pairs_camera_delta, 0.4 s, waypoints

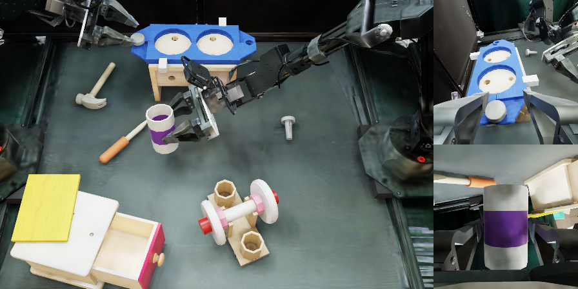R -112 -35 918, -91 40 10, 23 68 -70, 58. L -193 -256 964, 91 23 34, -6 90 -44, 45. Camera 857, 2 -55 -84

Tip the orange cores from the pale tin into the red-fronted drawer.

R: position x=-9 y=+6 z=-64 rotation rx=-10.7 ry=+4.0 rz=-0.9 grip=-15 | L: position x=-5 y=+13 z=-26 rotation rx=+8.1 ry=+2.9 rz=+11.3 grip=-3
